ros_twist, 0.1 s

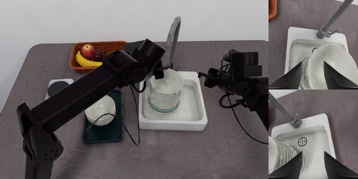R 351 -276 240, 72 10 -68, -15 -94 -30, 32. L 390 -65 250, 67 -28 -69, -10 -95 30, 32. Camera -116 4 781, 63 -2 -78, -3 -100 -1

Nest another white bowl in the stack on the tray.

right_twist: {linear: {x: 0.000, y: 0.000, z: 0.000}, angular: {x: 0.00, y: 0.02, z: -0.02}}
right_gripper: {position: 0.032}
left_twist: {linear: {x: 0.010, y: -0.009, z: -0.088}, angular: {x: 0.00, y: -0.03, z: 0.03}}
left_gripper: {position: 0.032}
